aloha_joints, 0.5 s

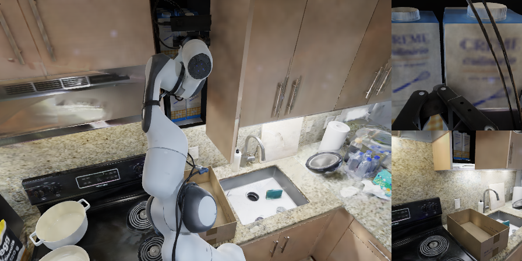R joints -103 -35 67 -72 72 150 151, 680 11 1007, 100 -6 4, -6 -100 0, 67. Camera -253 157 1198, 81 -15 -57, -18 -98 -1
[-1.801, -0.612, 1.170, -1.256, 1.254, 2.617, 2.633, 0.78]

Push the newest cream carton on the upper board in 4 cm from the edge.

[-1.552, -0.660, 0.955, -1.446, 1.271, 2.577, 2.570, 0.92]
